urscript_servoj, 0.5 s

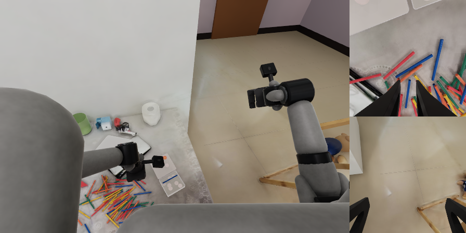R joints -1 20 5 -127 8 76 0, 588 -290 323, 73 -15 -66, 0 -97 23, 89. L joints -26 48 -65 -100 -9 49 -39, 386 201 65, 1 -1 -100, -98 -21 0, 18. Torso joints 484. Base. Camera 65 61 749, 70 -1 -71, -1 -100 1
servoj([-0.0249, 0.3461, 0.0900, -2.2238, 0.1350, 1.3268, -0.0037]) # right
rq_move(2) # right
servoj([-0.4585, 0.8407, -1.1361, -1.7408, -0.1549, 0.8538, -0.6738]) # left
rq_move(203) # left
set_torso([0.484])
set_base([0.000, 0.000, 0.0000])

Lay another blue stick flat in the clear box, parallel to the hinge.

servoj([-0.4650, 0.9267, -1.1478, -1.7137, -0.2000, 0.6955, -0.6884]) # left
rq_move(199) # left
